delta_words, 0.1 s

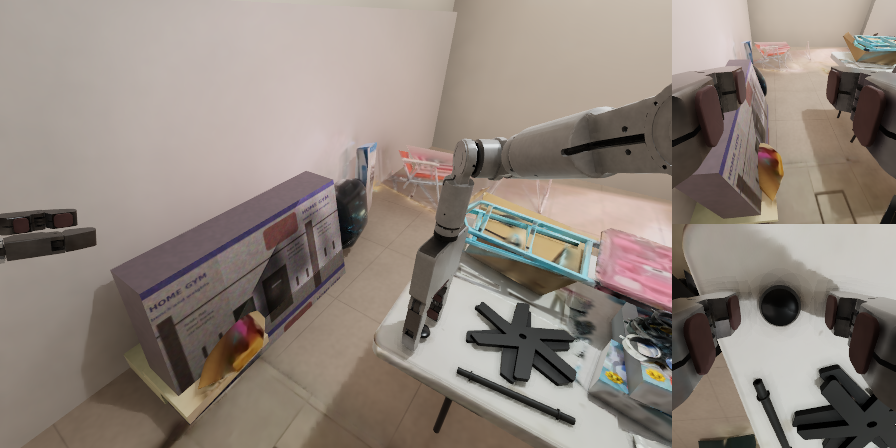R 228 651 520, 1 100 -1, 69 0 72, 101. L -517 377 543, 61 30 73, 77 1 -64, 101. Base. Camera 1364, 1 55 83, 100 -2 0

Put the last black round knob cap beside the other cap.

R right 3 up 13 near 7 tipnear 1 close 1 L right 0 close 1 B500500500
